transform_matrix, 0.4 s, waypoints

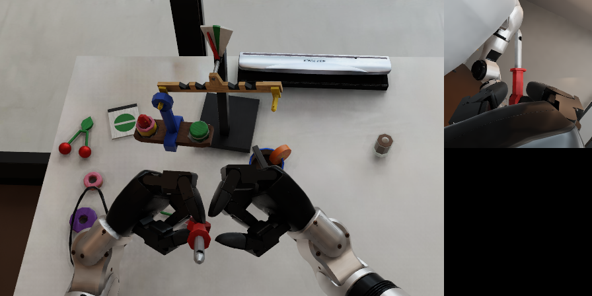R 212 -3 163, -52 82 25, 73 27 63, 24, tips -13 62 125, -13 94 123, -48 37 56. L 217 18 146, -59 -76 27, 73 -36 58, 9, tips 19 77 119, 23 93 124, 51 42 48. Camera -3 -26 708, 50 2 -87, -2 -100 -4
right matrix: -0.446 0.728 -0.521 0.212 -0.506 0.274 0.817 -0.003 0.738 0.628 0.246 0.163; gripper: 0.024; thumb: -0.013 0.062 0.125; index: -0.013 0.094 0.123; middle: -0.048 0.037 0.056
left matrix: 0.349 0.728 -0.590 0.217 -0.541 -0.358 -0.761 0.018 -0.765 0.585 0.269 0.146; gripper: 0.009; thumb: 0.019 0.077 0.119; index: 0.023 0.093 0.124; middle: 0.051 0.042 0.048

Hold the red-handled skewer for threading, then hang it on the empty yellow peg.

right matrix: -0.436 0.734 -0.521 0.199 -0.506 0.279 0.816 0.018 0.744 0.620 0.249 0.169; gripper: 0.029
left matrix: 0.350 0.729 -0.589 0.217 -0.540 -0.357 -0.762 0.018 -0.765 0.585 0.269 0.146; gripper: 0.000; middle: 0.051 0.043 0.048
